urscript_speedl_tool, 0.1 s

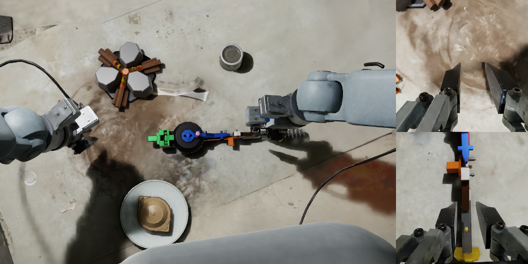R 144 1128 240, -32 95 -2, -5 0 100, 23. L -261 1108 223, 23 95 18, 62 0 -79, 27. Camera 1204, 0 98 20, 100 0 0

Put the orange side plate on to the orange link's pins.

speedl(in_tool([0.000, 0.000, 0.000, 0.00, 0.00, 0.00]), a=5) # right
rq_move(198) # right
speedl(in_tool([-0.050, -0.146, -0.035, 0.25, 0.03, -0.81]), a=5) # left
rq_move(186) # left
